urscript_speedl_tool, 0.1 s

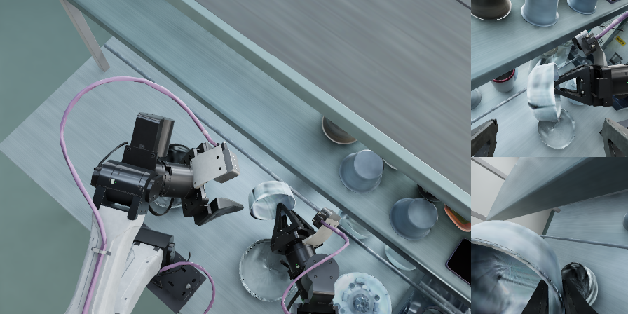R 99 904 177, -27 26 93, 63 78 -4, 9. L -8 772 193, 82 57 4, 20 -21 -96, 77. Camera 1305, 0 95 31, 100 0 0

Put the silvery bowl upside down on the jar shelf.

speedl(in_tool([0.021, -0.017, -0.001, 0.07, 0.06, 0.01]), a=5) # right
rq_move(255) # right
speedl(in_tool([0.000, 0.000, 0.000, 0.00, 0.00, 0.00]), a=5) # left
rq_move(35) # left
